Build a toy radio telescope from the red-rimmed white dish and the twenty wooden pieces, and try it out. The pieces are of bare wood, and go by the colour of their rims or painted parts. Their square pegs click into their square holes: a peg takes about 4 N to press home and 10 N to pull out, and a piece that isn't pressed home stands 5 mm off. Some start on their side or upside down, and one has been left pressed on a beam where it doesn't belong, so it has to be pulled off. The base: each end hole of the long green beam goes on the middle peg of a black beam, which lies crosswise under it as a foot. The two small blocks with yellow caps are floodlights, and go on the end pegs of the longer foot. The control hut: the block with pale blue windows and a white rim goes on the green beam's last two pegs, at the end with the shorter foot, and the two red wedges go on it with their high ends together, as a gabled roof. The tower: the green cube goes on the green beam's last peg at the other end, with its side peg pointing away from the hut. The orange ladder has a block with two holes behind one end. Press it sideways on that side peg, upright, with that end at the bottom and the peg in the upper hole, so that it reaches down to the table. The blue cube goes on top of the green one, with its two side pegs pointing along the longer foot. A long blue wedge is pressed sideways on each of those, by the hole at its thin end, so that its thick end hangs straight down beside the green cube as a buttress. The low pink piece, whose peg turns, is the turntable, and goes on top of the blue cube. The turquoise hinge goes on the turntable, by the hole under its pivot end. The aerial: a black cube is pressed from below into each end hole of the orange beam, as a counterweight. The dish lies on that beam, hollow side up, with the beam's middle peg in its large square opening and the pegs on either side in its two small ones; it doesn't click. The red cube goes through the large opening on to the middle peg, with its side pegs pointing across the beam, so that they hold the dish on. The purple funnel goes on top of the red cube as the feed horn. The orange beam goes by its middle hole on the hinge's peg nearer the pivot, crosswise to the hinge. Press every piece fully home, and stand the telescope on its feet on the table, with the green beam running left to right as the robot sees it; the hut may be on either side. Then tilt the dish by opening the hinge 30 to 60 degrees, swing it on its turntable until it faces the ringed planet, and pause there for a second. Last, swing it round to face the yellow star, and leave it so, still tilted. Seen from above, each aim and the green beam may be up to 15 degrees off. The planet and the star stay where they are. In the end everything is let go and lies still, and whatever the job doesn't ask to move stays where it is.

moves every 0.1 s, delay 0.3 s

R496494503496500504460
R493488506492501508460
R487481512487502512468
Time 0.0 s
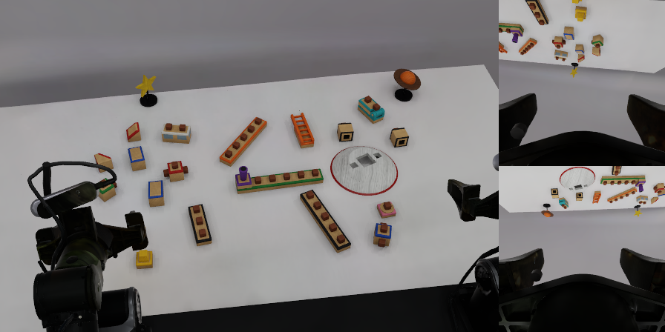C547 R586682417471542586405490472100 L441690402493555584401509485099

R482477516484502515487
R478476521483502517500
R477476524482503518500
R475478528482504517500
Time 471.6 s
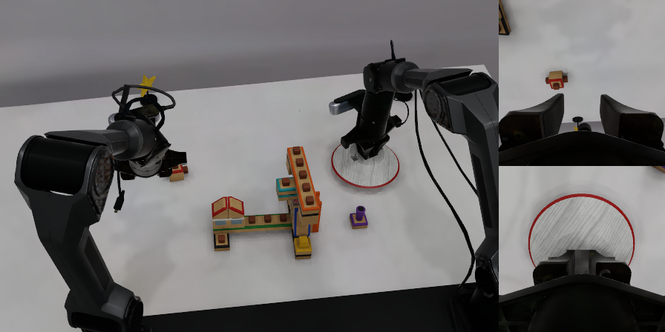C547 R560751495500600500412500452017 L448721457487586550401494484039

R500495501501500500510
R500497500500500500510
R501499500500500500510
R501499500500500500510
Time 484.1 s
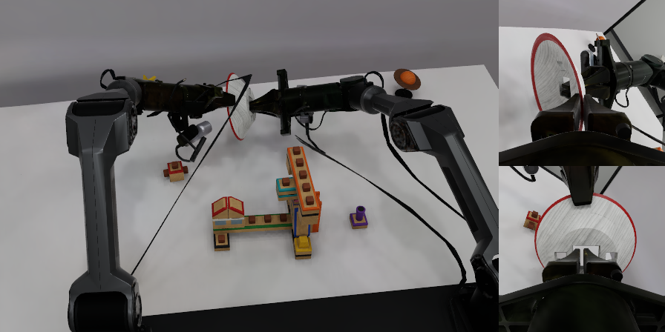C547 R497731515404527511495447585004 L487721508580542543559434454003

R511492498
R511492498
R511492498
R509493498
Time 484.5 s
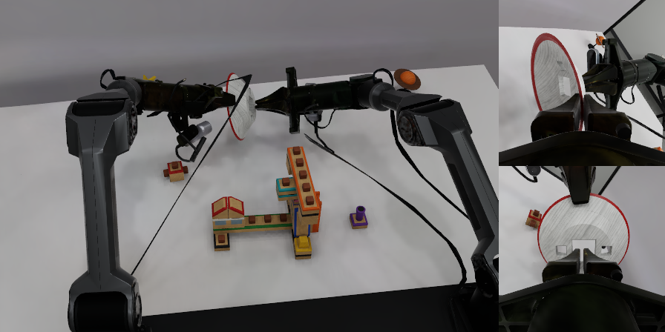C547 R501730514404527511495447584004 L487721508580542543559434454003

R507494499
R504495499
R503496498
R503496498
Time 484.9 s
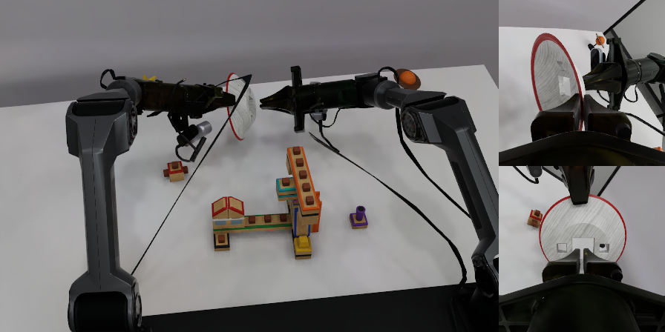C547 R503729514404527511495447584004 L487721508580542543559434454003

R503496498
R502496499
R502497500
hold
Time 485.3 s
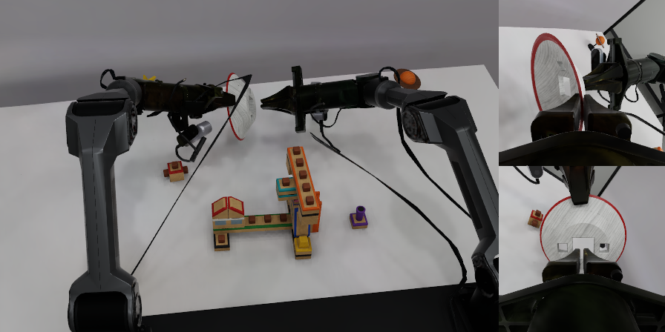C547 R503728514404527511495447584004 L487721508580542543559434454003

hold
hold
hold
R514497497502500498500 L501490498502501500498
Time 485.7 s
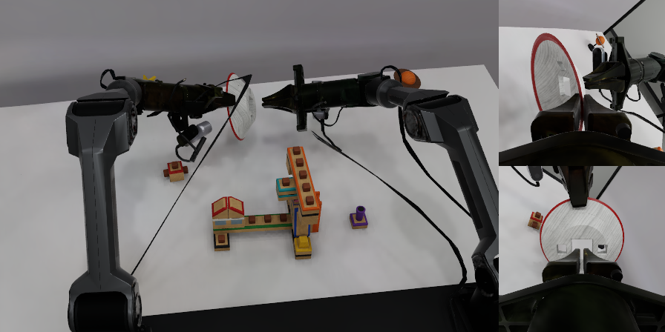C547 R504728514404526511495447584004 L487721508580542543559434454003

R528495494503501497500 L501479496504503501498
R539494492506502494500 L503481492508506502498
R544496491509502492500 L504487490510508503498
R544497489511502490500 L504495488512509504498
R530501491508501491500 L503501490508506503498
R530502491508501490500 L503502489508506503498
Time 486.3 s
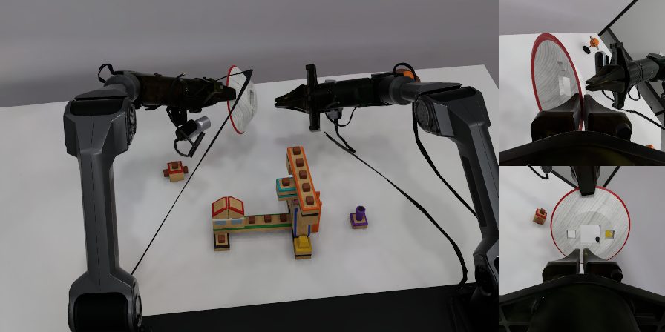C547 R514725511406530514494443582004 L488714507582540542558439446003

R533504491509501489500 L503501489508506503498
R540504489510502488500 L504499488510508503498
R532504494508502490500 L503499491508506502498
R533504494508502490500 L504499490508506502498
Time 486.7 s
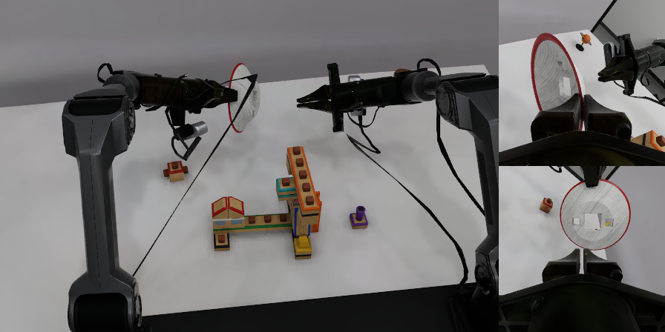C547 R525723507408536517490437577004 L489714504583539539555448435003

R536504491509502489500 L504500489509506503498
R542503488510502487500 L505499488511508503498
R532504493508502489500 L504499491508506502498
R533504493508502489500 L503499491508506502498
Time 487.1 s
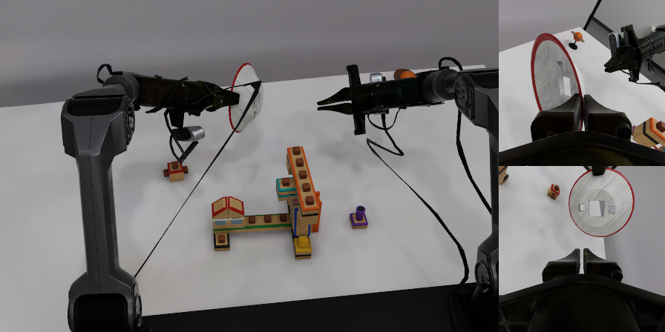C547 R536722504412541523486431571004 L490713501585539537552457426003

R536504491508501489500 L503499489509506502498
R541504488510501487500 L504499487511508503498
R533504493507501490500 L503500490508506502498
R533504493508502489500 L504500490508506502498
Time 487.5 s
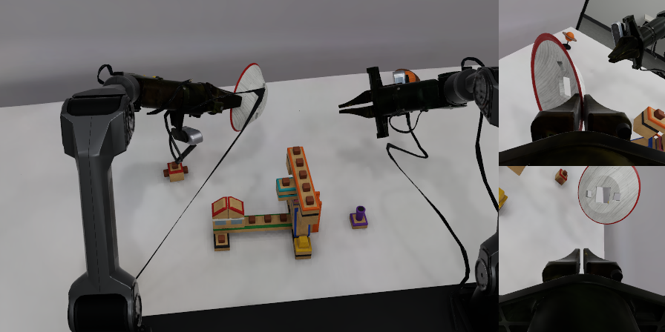C547 R547721501417547529481426565004 L491712498586537534547468418003

R536504490508502489500 L504500489509507503498
R542503488509502487500 L505500487511508504498
R533504492507501490500 L503500490508506503498
R533504492507501489500 L504500487510508503498
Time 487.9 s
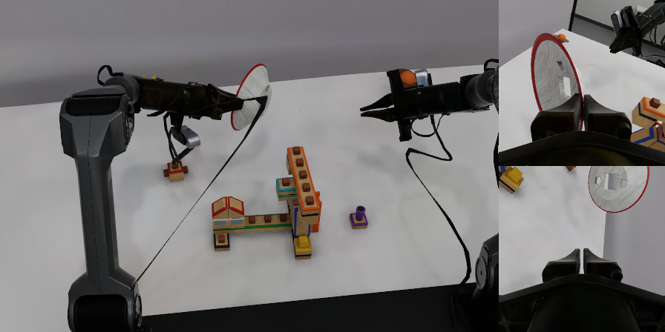C547 R558720498422551535476423558004 L492711495588536531541479411003

R536504490508501489500 L504500484513510504498
R528505491506501490500 L504501486511509504498
R519505496503501493500 L505501485513510505498
R508506499501500495500 L505500483515511505498
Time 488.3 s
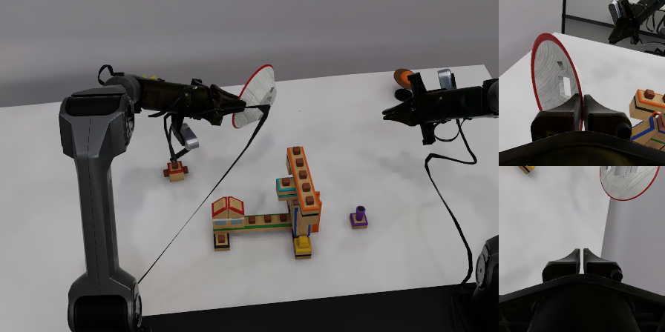C547 R568719495427554541470420552004 L493710492589536528533492406003

R503506499500499496500 L506500480518513506498
R502506499500499497500 L506500479518514506498
R502506499500499497500 L506499480519514507498
R502505499 L506499479519514507498
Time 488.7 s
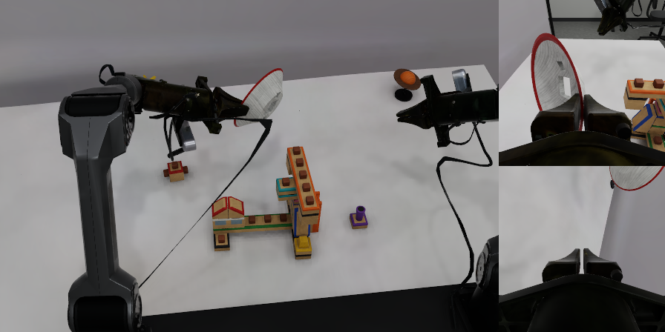C547 R573719494430555544468419550004 L495709488590537524522510403003

R501504499 L506500479519514507498
R500503500 L506500479519514507498
L506500479519515507498
L506500480519515507498
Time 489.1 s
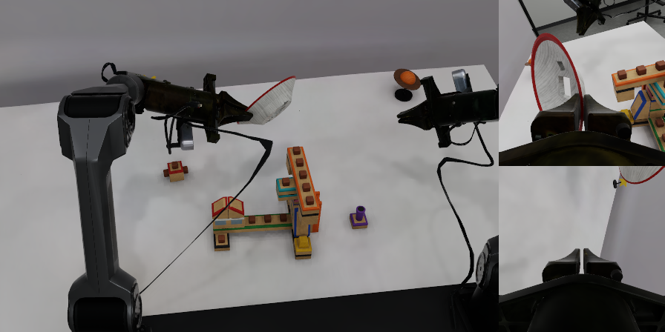C547 R574720494431557544465420549004 L497707482590539518505532405003

L506500480519514507498
L505500480519514506498
L505501480519514507498
L505501481520514507498
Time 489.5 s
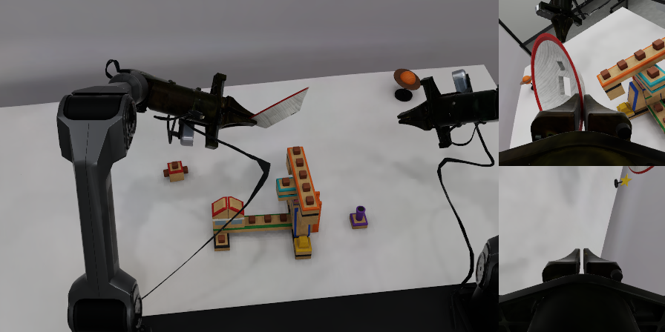C547 R574720494431557544465420549004 L500706476590543512487551415003

L505501481520514507498
L505501482520513507498
L504502483520513507498
L504502484520512508498
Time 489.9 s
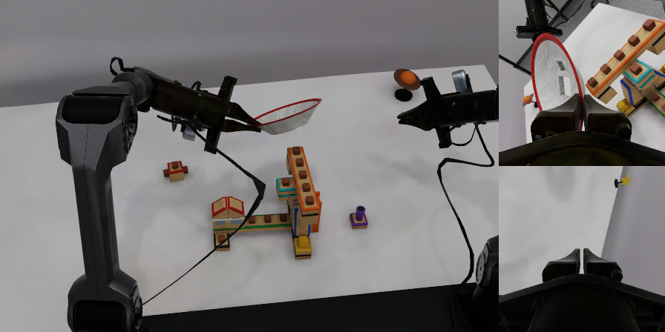C547 R574720494431557544465420549004 L502704469588546506470567432003

L504503484520512508498
L503503485520512508498
L503503485520512508498
L503503486521512508498
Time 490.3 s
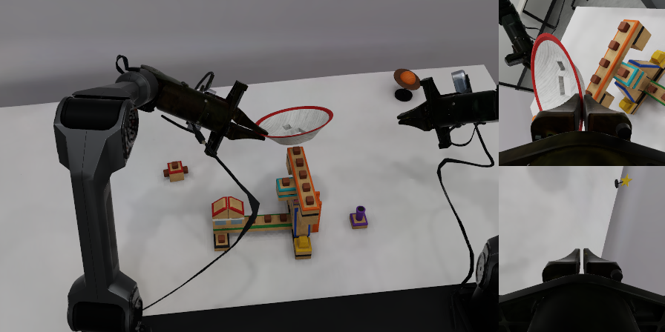C547 R574720494431557544465420549004 L504703462586551503455577454003

L503503486521512508498
L503503486521512507498
L502510491515508506498
L500516496509504504498
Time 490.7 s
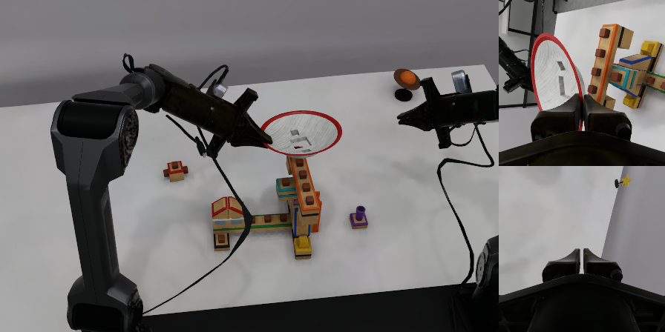C547 R574720494431557544465420549004 L506702456582557501444581480003

L498518501504501503498
L498518502
L499517503
L499518502
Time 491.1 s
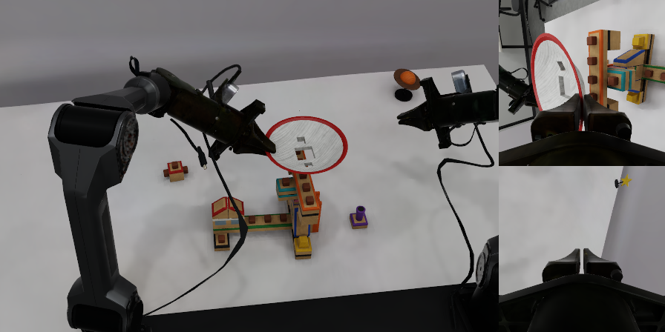C547 R574720494431557544465420549004 L507703453580560501440580497003

L499517502501498501498
L499517502
L499514503
L499511503
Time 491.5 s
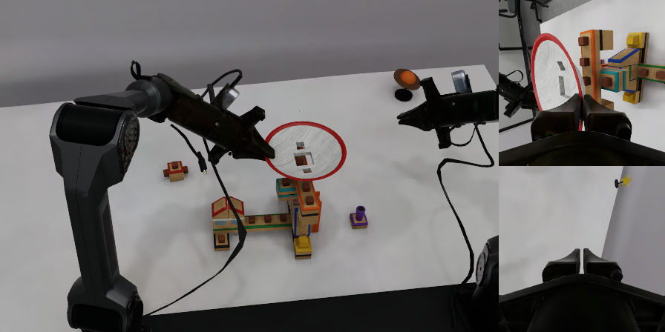C547 R574720494431557544465420549004 L507706453580561501439580498003

L499509503
L499508502
L499508502
L499508502
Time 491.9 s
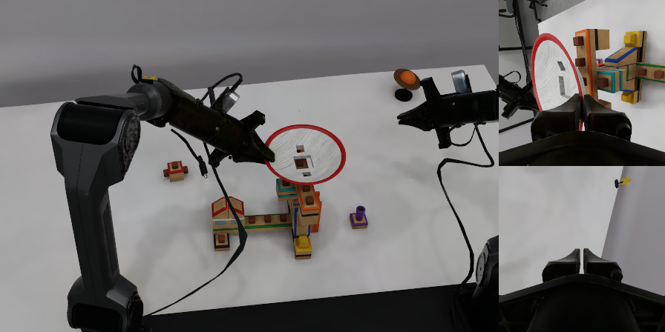C547 R574720494431557544465420549004 L507708453580561502439580499003

L499507502
L499504501
L500502501
hold
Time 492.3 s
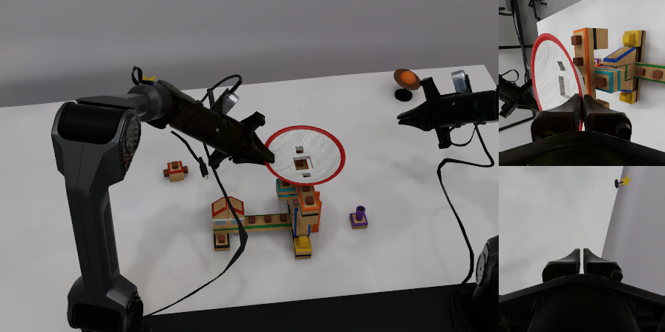C547 R574720494431557544465420549004 L507709453579561503439579498003

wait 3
L501502499500502500498
L501505497500503500498
L501505497
L501502498
L501501498
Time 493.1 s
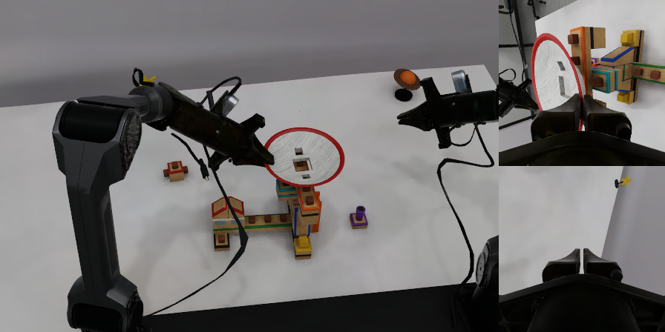C547 R574720494431557544465420549004 L507711453579561502439579498003

L501501498
L501501498
L501501498
L501502498
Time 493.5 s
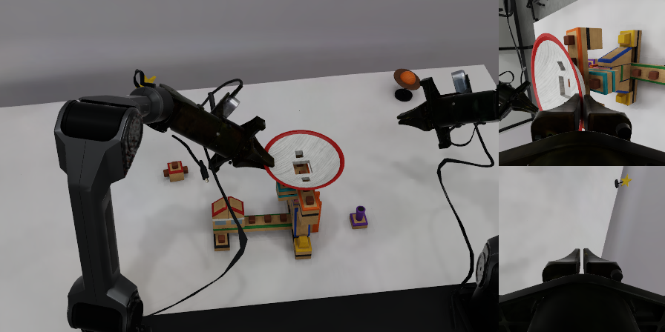C547 R574720494431557544465420549004 L507711453579561502439579499003

L500502498
L500503498
L500503498
L499503498
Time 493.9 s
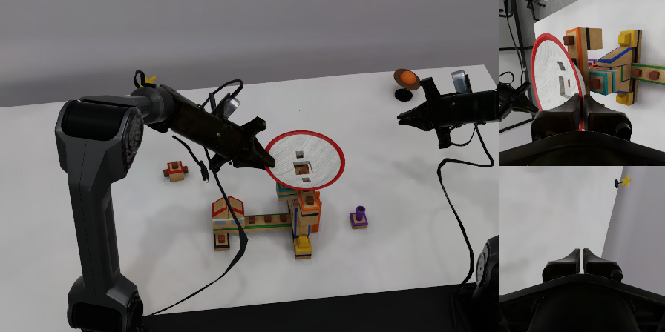C547 R574720494431557544465420549004 L507712453579561502439579499003

L499502499
L499502499
hold
hold
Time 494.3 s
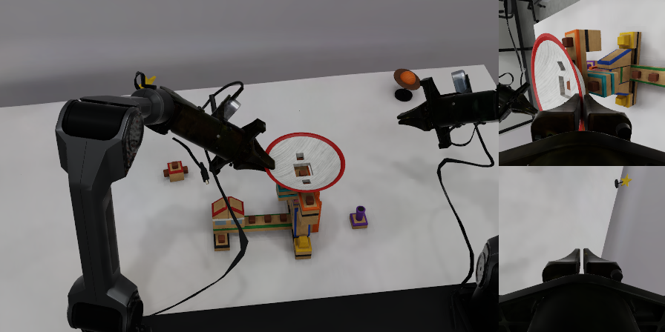C547 R574720494431557544465420549004 L507712453579561501439579499003

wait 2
L500503500
L500505501
L500506501
L500505501
L500503500
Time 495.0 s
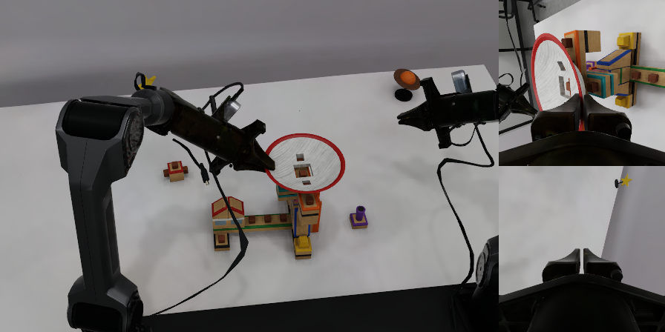C547 R574720494431557544465420549004 L507713452579561501439579499003

hold
hold
hold
L500500501500500500522
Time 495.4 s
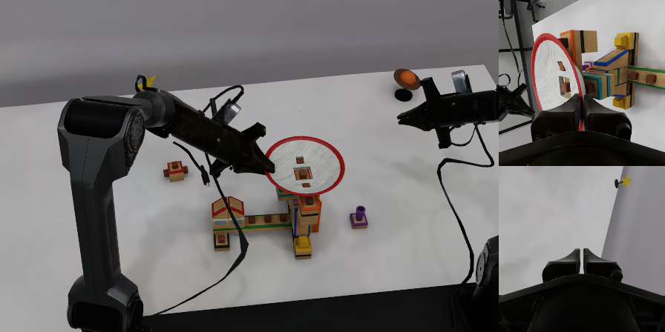C547 R574720494431557544465420549004 L507715453579561501439579499003

L500500501500500500522
L500500500500500500516
hold
hold
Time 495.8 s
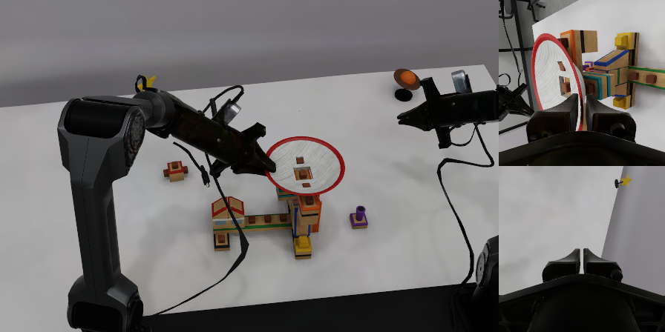C547 R574720494431557544465420549004 L507715453579561501439579499022

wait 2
L494496500
L489491500
L479483500
L470475498
L464479503504506502500
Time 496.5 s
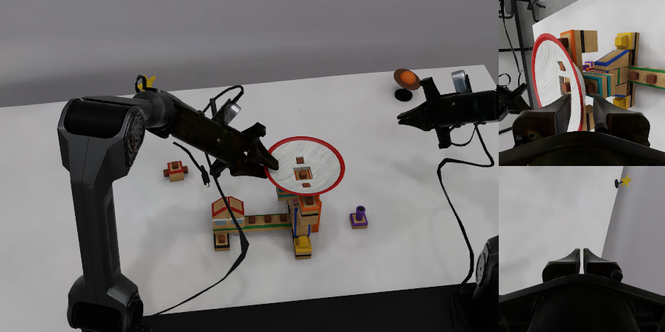C547 R574720494431557544465420549004 L506715453579561501439579499024

L460486509509511504500
L471493508508510504500
L476504510510512505500
L479514512512515506500
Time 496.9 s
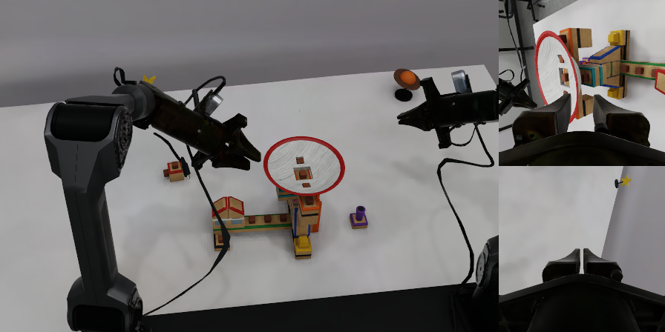C547 R574720494431557544465420549004 L496709455578562501438578504024

L476520516515518507500
L474521518516519508500
L473521519517519508500
L474520519517519508500
